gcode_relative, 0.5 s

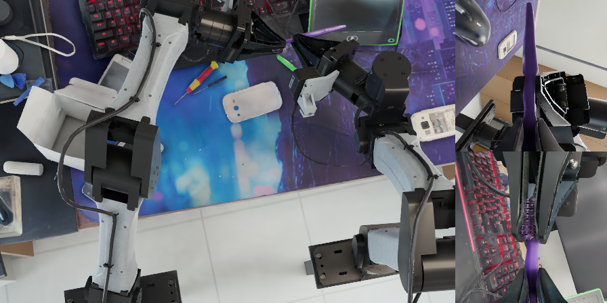R 374 -156 171, 79 59 -18, 38 -24 89, 9. L 374 -114 183, -30 -90 -31, 15 -37 92, 11. Camera 0 36 1121, 21 -4 -98, -18 -98 0

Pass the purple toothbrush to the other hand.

T1 G91 G1 X-0.6 Y-1.5 Z1.2 A0.0 B0.0 C0.0 S40.6
T2 G91 G1 X0.6 Y-0.6 Z0.8 A0.0 B-0.5 C0.0 S0.0
